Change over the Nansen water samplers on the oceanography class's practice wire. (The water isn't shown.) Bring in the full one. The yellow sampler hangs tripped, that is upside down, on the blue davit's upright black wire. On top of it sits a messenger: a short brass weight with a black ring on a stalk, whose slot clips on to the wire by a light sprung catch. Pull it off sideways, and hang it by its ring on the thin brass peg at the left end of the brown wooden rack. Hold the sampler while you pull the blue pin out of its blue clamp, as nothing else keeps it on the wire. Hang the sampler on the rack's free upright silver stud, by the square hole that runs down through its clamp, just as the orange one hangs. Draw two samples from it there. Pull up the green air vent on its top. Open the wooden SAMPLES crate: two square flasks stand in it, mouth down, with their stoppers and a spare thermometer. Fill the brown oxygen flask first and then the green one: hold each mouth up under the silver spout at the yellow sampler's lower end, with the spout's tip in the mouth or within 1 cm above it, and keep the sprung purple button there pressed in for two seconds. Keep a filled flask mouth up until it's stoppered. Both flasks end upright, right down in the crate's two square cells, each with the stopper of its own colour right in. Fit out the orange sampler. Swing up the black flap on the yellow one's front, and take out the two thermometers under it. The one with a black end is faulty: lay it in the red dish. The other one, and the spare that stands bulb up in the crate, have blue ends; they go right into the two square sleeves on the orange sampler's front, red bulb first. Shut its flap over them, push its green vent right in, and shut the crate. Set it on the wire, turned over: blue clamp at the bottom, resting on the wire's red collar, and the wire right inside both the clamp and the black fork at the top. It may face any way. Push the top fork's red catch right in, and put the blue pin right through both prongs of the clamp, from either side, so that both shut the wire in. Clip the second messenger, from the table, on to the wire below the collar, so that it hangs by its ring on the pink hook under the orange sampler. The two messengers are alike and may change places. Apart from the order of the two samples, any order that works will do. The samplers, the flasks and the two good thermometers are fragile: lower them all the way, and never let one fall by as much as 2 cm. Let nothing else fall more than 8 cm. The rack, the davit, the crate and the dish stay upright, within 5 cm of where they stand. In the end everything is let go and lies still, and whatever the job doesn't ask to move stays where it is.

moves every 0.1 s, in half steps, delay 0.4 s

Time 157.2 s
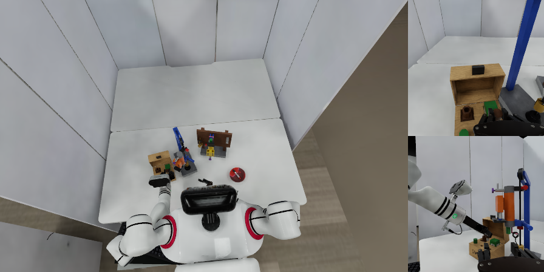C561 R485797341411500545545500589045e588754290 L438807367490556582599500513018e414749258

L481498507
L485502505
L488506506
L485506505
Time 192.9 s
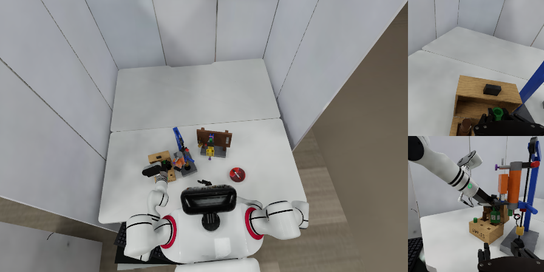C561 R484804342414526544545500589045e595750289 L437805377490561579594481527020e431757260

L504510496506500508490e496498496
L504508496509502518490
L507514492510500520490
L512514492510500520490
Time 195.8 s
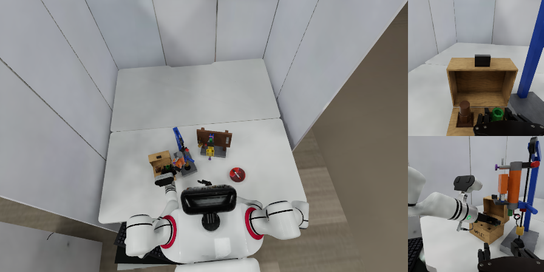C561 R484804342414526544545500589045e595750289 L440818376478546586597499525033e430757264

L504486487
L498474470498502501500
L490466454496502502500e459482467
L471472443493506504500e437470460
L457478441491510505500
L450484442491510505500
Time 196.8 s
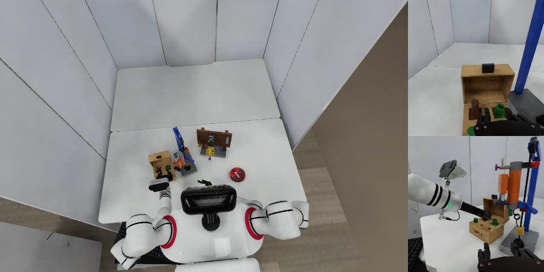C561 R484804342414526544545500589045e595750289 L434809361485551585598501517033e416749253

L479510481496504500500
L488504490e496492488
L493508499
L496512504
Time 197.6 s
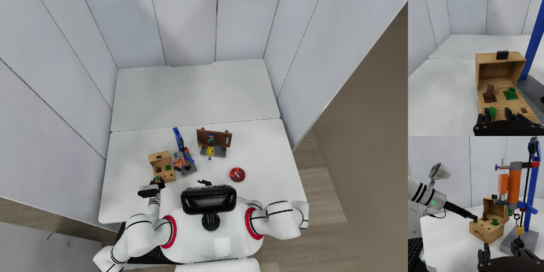C561 R484804342414526544545500589045e595750289 L428814354489556582599501513033e408742247

L496508504
L497504504
L502500504
L502498504
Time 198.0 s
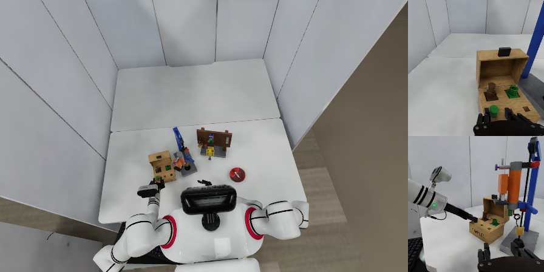C561 R484804342414526544545500589045e595750289 L427816355490556582599500512033e408743248

L502498504
L502498504
L502498504
hold
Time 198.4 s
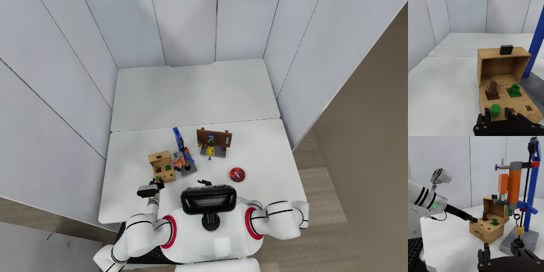C561 R484804342414526544545500589045e595750289 L427816356490556583599500512033e408743249

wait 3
L499502503
L498504505
L499506512
L501508515
L500508513
L501508511
L501506506499500498475
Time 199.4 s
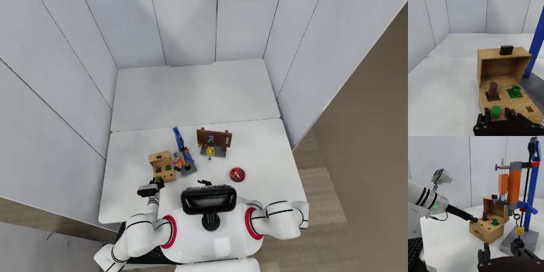C561 R484804342414526544545500589045e595750289 L426817357490555583599501511033e409743250

L503502501499500498475
L500500500499500498484
L500500500499500498491
L500500500500500500491
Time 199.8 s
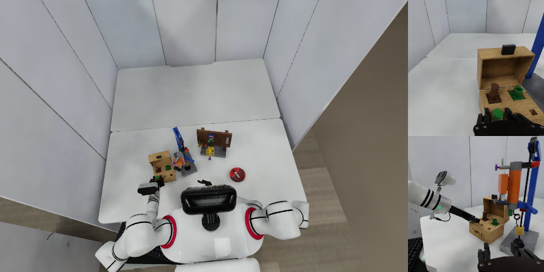C561 R484804342414526544545500589045e595750289 L426818359490556583599500511021e409744252

L499500498500500500491
L499494498
L499488498
L499474498
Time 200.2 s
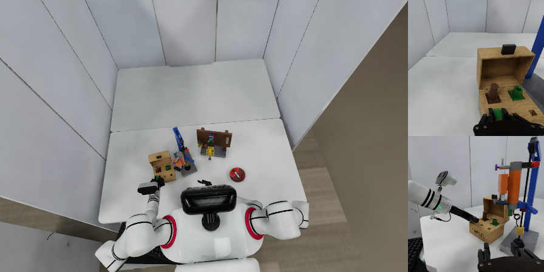C561 R484804342414526544545500589045e595750289 L426818359491556582599500511018e408744252

L499464498
L513458516
L525460532
L540474545
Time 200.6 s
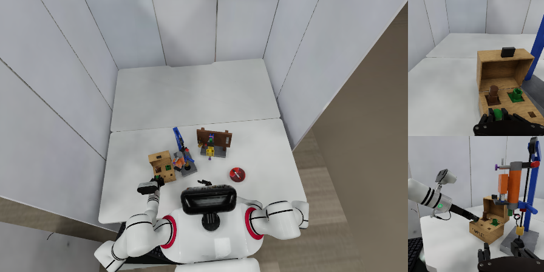C561 R484804342414526544545500589045e595750289 L426814359491556583599500511018e407743253

L540490545
L538496539
L530498532
L523498527
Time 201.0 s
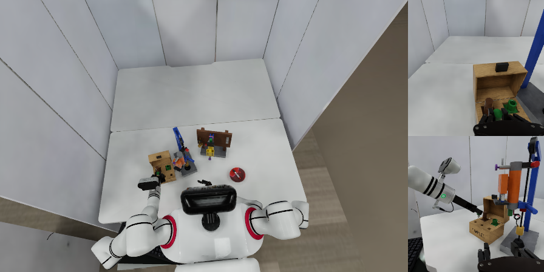C561 R484804342414526544545500589045e595750289 L430808365490556582599501512018e405743258

L515498517
L513502513
L511506512
L511504512
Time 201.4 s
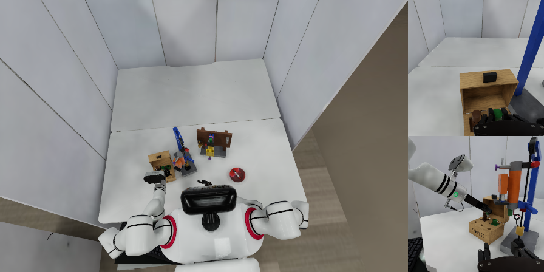C561 R484804342414526544545500589045e595750289 L436807371491556582599500511018e408747265

L507502510
L506504508
L506504508e515510503
L509504509
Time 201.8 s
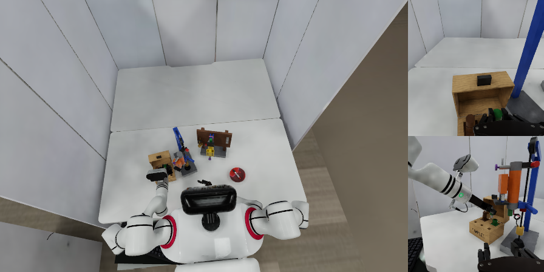C561 R484804342414526544545500589045e595750289 L438808374491556582599500511018e409748268

L509504504
L505504502
L501500502
hold
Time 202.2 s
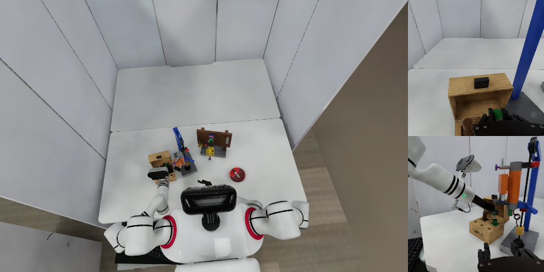C561 R484804342414526544545500589045e595750289 L440808375491556583599500511018e411749269

hold
L500504500
L500506500
L501510502
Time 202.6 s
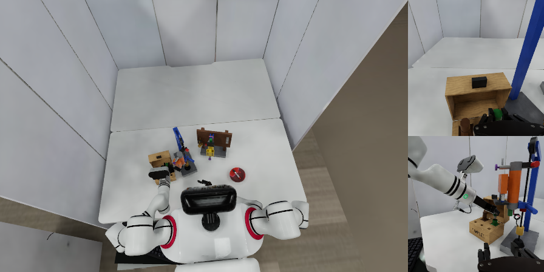C561 R484804342414526544545500589045e595750289 L440808376491556582599500511018e412750269

L501514502
L500510500
L502508499
L502510499
L501512497
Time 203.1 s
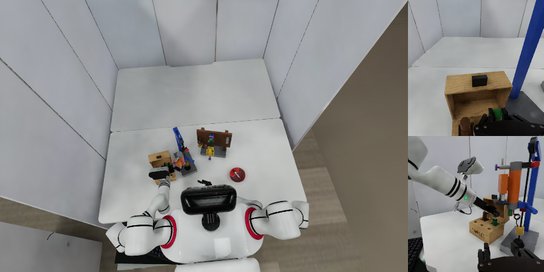C561 R484804342414526544545500589045e595750289 L440810376490556582599500511018e412750269

L501508497
L501510497
L502512499
L502510499
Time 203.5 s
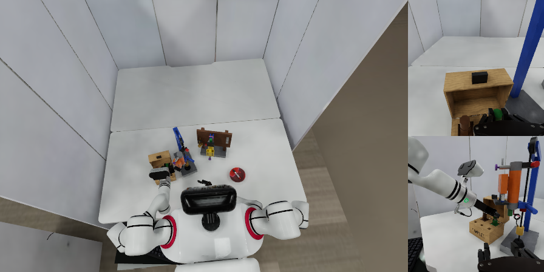C561 R484804342414526544545500589045e595750289 L440812376491556583599500511018e413751269

hold
hold
hold
hold
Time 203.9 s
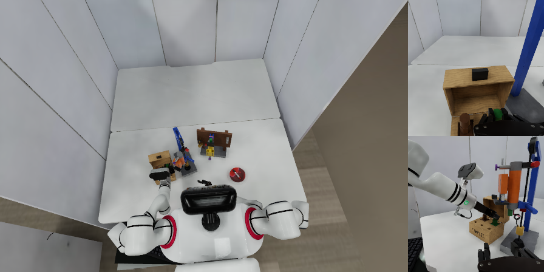C561 R484804342414526544545500589045e595750289 L440813376490556583599500511018e414751269

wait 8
L501502497499500498517
L501502497499500498517
L499500498500500500513
L496498502
hold
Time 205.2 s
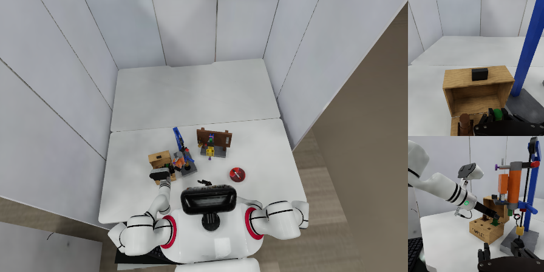C561 R484804342414526544545500589045e595750289 L440813376491556583599500511021e414751269

hold
hold
L500490491
L501480484
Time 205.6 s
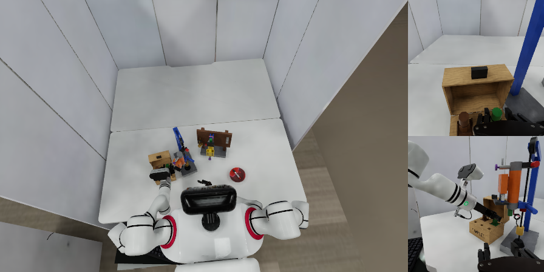C561 R484804342414526544545500589045e595750289 L440814376491556582599499511033e414751268

L490462476497502499500
L478446471495504498500
L457430477494506496466
L443420484492508493466
L436414492491510496478
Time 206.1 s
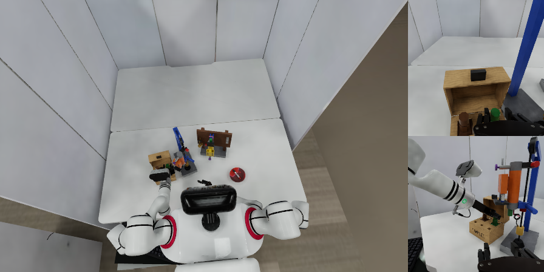C561 R484804342414526544545500589045e595750289 L441809373492556582599499510033e410748267

L441414494490512498500
L454436512487514500500
L467456528483514502500e452380560
L484480553481514507500e478406594
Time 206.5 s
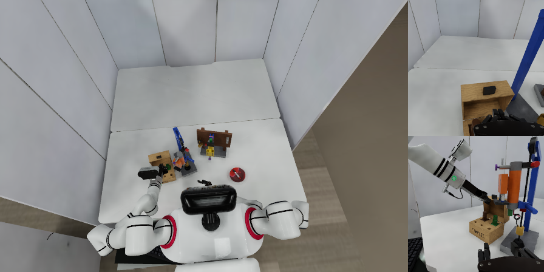C561 R484804342414526544545500589045e595750289 L432793370500561580600494505000e395733268

L501500569479514508500
L508502556485512505500
L514504558487510505500
L515522560481510507500
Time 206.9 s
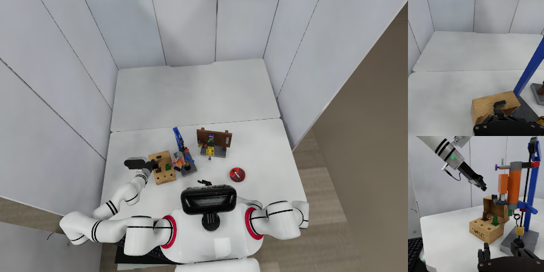C561 R484804342414526544545500589045e595750289 L425786374506570571600495497000e384712279

L519512560487508505500
L523516540496506500500
L514532522
L511536512
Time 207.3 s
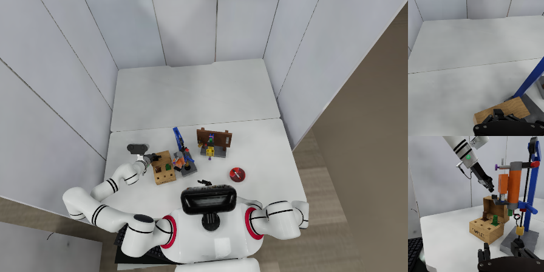C561 R484804342414526544545500589045e595750289 L425790386506580559599501489000e387702297

L511528512
L512510494
L513496473
L514488453
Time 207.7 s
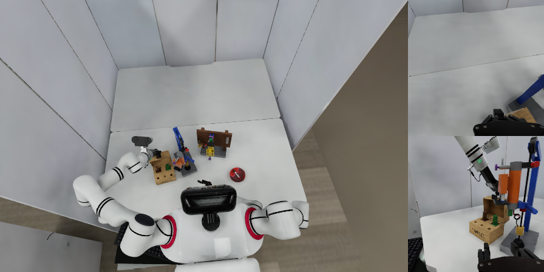C561 R484804342414526544545500589045e595750289 L427795391507581558599500488000e391703304

L510488439
L512496431509502500500
L511504429520504499500
L506512445514504497500
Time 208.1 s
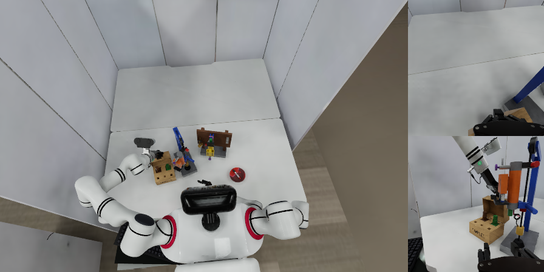C561 R484804342414526544545500589045e595750289 L430794387508581559599500487000e390706301

L510522448514502497500
L515526445521504496500
L517528449512502494500
L510532453512502494500
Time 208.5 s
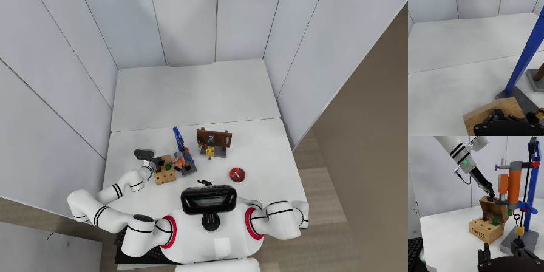C561 R484804342414526544545500589045e595750289 L433794374510575565599500484000e386712288

L516536452522504495500
L510536457512502496500e542554402
L511538461511502495500
L509534469517502494500
